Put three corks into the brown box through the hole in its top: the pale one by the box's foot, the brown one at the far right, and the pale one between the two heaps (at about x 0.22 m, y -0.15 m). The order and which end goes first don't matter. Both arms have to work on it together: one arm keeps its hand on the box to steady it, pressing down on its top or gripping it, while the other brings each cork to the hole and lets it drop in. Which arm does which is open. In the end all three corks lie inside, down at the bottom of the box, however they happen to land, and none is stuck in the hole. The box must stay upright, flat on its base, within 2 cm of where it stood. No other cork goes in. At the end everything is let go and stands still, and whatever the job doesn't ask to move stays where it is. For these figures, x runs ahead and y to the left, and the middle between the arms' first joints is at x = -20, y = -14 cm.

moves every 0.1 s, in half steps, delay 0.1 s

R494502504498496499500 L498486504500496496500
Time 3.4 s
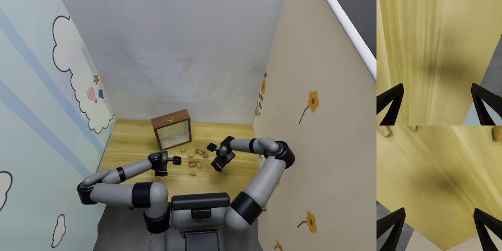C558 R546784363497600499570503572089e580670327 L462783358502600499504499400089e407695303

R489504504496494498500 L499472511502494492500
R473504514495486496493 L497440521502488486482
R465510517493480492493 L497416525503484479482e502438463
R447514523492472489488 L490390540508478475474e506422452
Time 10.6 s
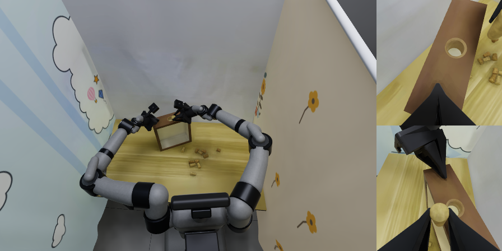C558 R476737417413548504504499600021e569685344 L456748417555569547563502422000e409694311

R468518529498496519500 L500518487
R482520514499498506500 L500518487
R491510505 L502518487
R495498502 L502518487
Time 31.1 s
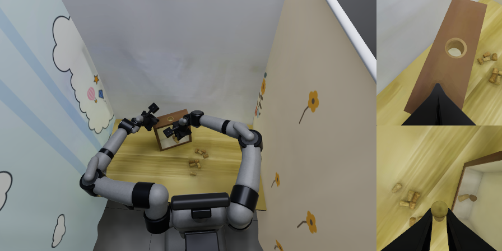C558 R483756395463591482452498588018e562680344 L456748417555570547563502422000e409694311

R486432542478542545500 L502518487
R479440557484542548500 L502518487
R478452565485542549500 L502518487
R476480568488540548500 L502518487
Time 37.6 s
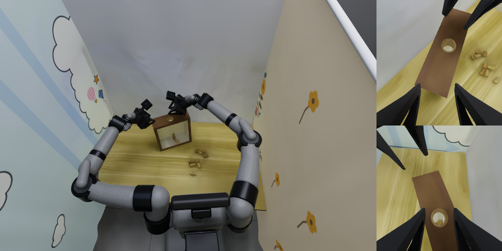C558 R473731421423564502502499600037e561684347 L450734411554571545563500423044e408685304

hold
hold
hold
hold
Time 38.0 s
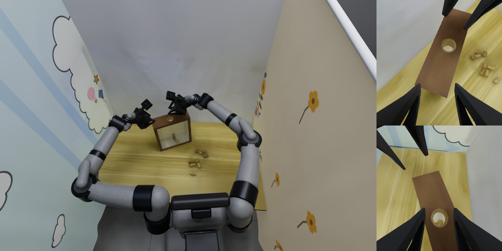C558 R473731421423564502502499600037e561684347 L450734411554571545563500423044e408685304

done
